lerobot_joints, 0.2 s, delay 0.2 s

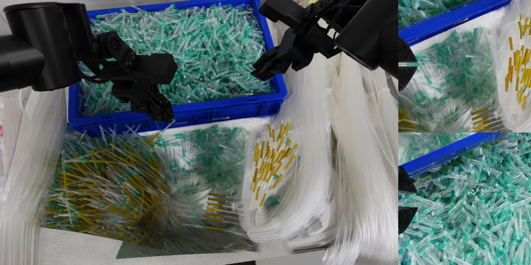R joints 77 -149 -75 -77 -58 41 46, 574 -73 189, 9 43 -90, 98 -22 0, 17. L joints 65 128 55 -106 48 21 -51, 431 136 160, -9 -43 -90, -98 19 1, 4. Camera 157 17 803, 35 5 -93, 14 -99 0
{"right_j1.pos": 77.2, "right_j2.pos": -148.7, "right_j3.pos": -75.1, "right_j4.pos": -77.4, "right_j5.pos": -58.2, "right_j6.pos": 41.2, "right_j7.pos": 46.5, "right_grip.pos": 17, "left_j1.pos": 65.1, "left_j2.pos": 128.4, "left_j3.pos": 55.0, "left_j4.pos": -106.4, "left_j5.pos": 48.5, "left_j6.pos": 21.0, "left_j7.pos": -51.0, "left_grip.pos": 4}

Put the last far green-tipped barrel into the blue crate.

{"right_j1.pos": 76.8, "right_j2.pos": -147.3, "right_j3.pos": -75.0, "right_j4.pos": -79.1, "right_j5.pos": -58.3, "right_j6.pos": 41.6, "right_j7.pos": 46.1, "right_grip.pos": 17, "left_j1.pos": 66.2, "left_j2.pos": 130.6, "left_j3.pos": 55.7, "left_j4.pos": -99.7, "left_j5.pos": 47.8, "left_j6.pos": 17.8, "left_j7.pos": -54.2, "left_grip.pos": 0}
